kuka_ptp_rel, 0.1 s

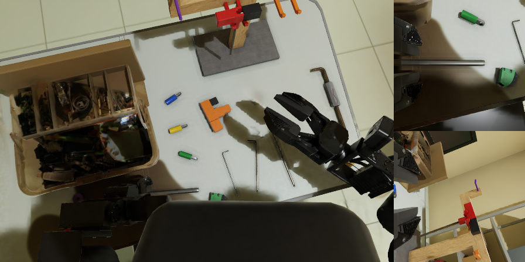R joints 51 -57 5 -124 -51 -31 14, 319 -188 160, 78 62 0, 59 -74 -33, 37. L joints 19 50 -34 -149 -55 48 -77, 197 140 9, 9 -29 -95, -98 14 -13, 25. Camera 156 24 780, 23 -5 -97, -23 -97 0

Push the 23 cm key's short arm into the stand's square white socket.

R: GRIP(36.7)
L: PTP_REL {A1 -0.49, A2 -0.34, A3 -0.53, A4 0.27, A5 -0.41, A6 0.17, A7 -0.29}
L: GRIP(24.4)
